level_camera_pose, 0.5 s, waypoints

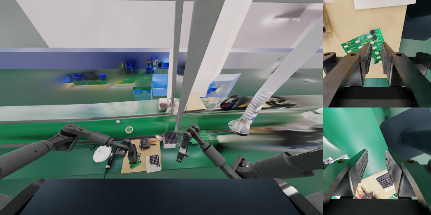R 144 766 255, 0 100 0, -39 0 -92, 29. L -214 873 266, 0 100 -2, 11 -2 -99, 16. Base. Camera 956, 0 68 73, 100 -1 0
R536692314500600500461500408029 L447718316500600498511498401016 B500500500

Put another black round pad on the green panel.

R536692314500600500461500408030 L464731329499600498459497409018
